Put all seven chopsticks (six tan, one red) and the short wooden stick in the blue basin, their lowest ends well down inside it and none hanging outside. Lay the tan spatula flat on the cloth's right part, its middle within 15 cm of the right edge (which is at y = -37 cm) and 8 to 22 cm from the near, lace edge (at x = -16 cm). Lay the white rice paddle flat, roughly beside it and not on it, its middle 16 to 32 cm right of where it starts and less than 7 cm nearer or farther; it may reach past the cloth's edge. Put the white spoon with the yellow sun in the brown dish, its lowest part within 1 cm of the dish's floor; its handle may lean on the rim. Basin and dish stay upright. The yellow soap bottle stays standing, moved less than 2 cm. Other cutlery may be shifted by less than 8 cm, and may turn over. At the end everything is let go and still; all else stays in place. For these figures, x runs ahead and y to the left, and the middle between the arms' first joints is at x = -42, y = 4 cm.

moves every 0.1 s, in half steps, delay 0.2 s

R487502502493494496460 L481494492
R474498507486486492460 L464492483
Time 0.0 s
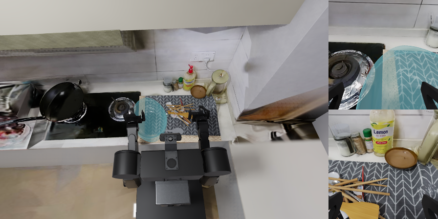C562 R554788404493536593600503507099e572801289 L442789400496536593600497505099e437801283

R459490512482478488460 L441482478
R457480520481474485460 L434482472
R456482519481472485476 L437484473
R457490518479474484491 L440484473
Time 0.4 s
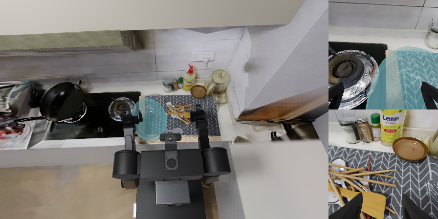C562 R548791403486550585599499516041e573801294 L437787398497536593600495505100e434800281

R457498518477474483500 L440484473
R456498519476474485500 L438482472
R458498519476474485500 L439482474
R460498520476474485500 L439482474
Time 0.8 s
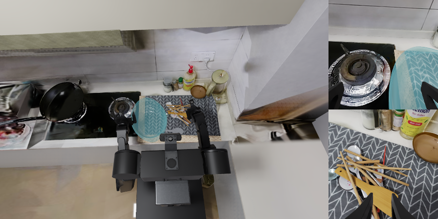C562 R539790405477566571594495534023e576798307 L427784393497536593600495505100e426798277

R463502519474474484500 L445484475
R462504521474474484500e526458588 L450486478
R463508519475476482500e557436598 L471490487
R473512517479478480500 L483496493
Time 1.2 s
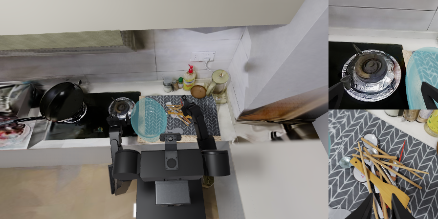C562 R529790406472580552585496552023e577793322 L417781389497536593600495505100e420795273

R491510513486484484500 L494500494
R494512511487488486500e547436561 L496500495
R490514506486488488500e538440556 L494500494
R498510512491488486500 L495498497
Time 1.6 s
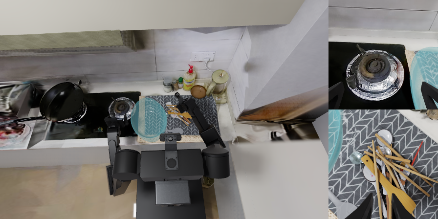C562 R522792408472589537577498564023e586782338 L415781388496536593600496506100e418794272

R497506514491490491500 L495498497
R496508507492492494500e515458535 L496498498
R500506509493494492500e519454537
R508506511492494489500
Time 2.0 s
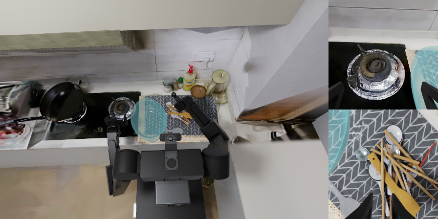C562 R518794408473593527572500570023e589774346 L415781388496536593600497506100e417794271

R504508514491494491500
R500506509495496497500e507472522
R501500507e510476515
R509496505
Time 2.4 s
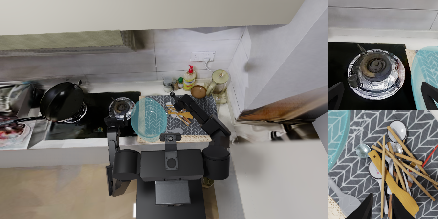C562 R518795409476595521569501573023e591769351 L414781388496536593600497506100e417794271

R515498506
R512496507
R510496507
R506494506
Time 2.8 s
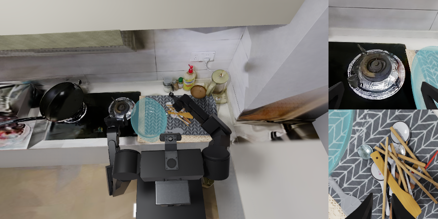C562 R517796409476595520568501573023e591767353 L414781388496536593600497506100e417793271

R503498504
R502502501
hold
hold
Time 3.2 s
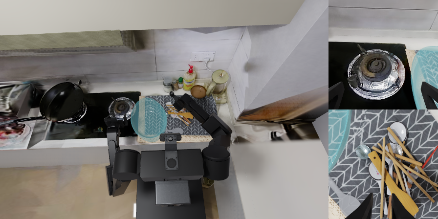C562 R518795409477595521568501573023e591766353 L414781388496536593600497506100e417793271

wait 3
R492508507506500506500
R484518514512502511500
R481536515516502517500e511506488
R476554510516502522500e511516479
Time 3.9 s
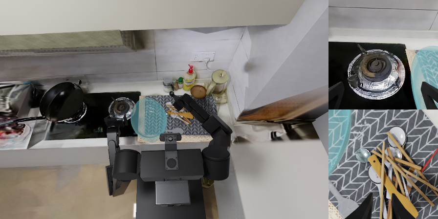C562 R517794412473593525568500573023e592766353 L414781388496536593600497506100e417793271

R497552496505502507500
R504552493
R497544496
R496546495
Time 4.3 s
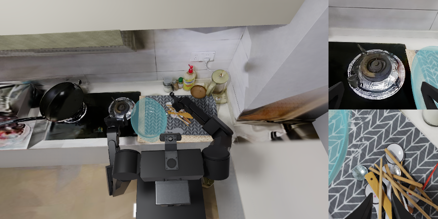C562 R513800415464586535569500572023e593767351 L414781388496536593600497506100e417793271

R492544489
R490540485
R487532486
R485530485
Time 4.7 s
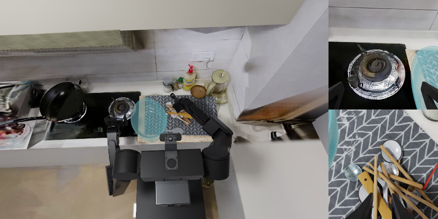C562 R515805417465587536570499572023e593768350 L414781388496536593600497506100e417793271

R485526485
R483528484
R483528484
R482528483
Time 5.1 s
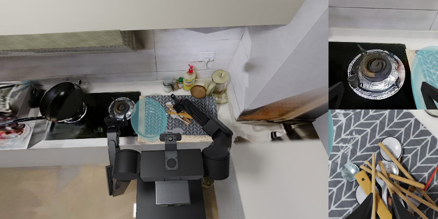C562 R515808417465587536570499571023e593769350 L414781388496536593600497506100e417793271

R482522483
R481516485
R481512485
R481512485
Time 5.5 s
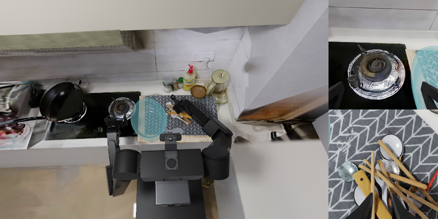C562 R516810417465587535570499571023e592769349 L414781388496536593600497506100e417793271

R481512485
R481512485
R486510488
R494504494
hold
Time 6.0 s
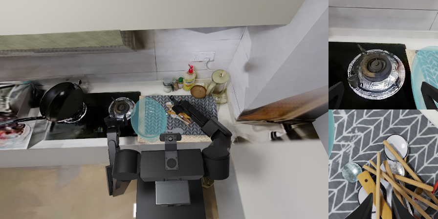C562 R513811415465587534569500572023e592770349 L414781388496536593600497506100e417793271

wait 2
R496510495
R493518492
R493518492
R497516494
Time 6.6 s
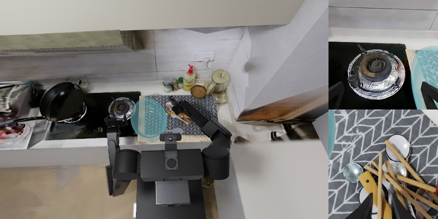C562 R513812415464587535569500572023e591771349 L414781388496536593600497506100e417793271

R500514500
R500512500
R501516498
R498516499
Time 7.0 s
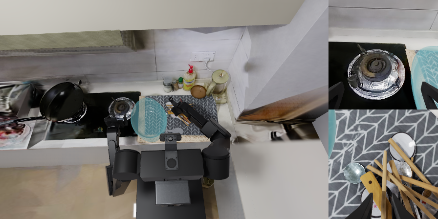C562 R512815414464587535569500572023e590772348 L414781388496536593600497506100e417793271

R500512500
R501514498
R501516498
R501514498
